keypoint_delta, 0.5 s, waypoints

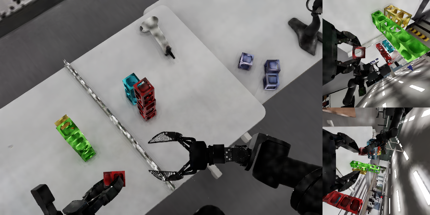R -33 991 236, -100 6 -1, -2 -21 98, 74. L -135 1024 173, 59 40 70, 65 -76 -11, 44. Camera 1167, 0 93 36, 100 0 0

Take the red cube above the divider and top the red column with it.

R498510494505497489496492488 L514501524485505504546441496
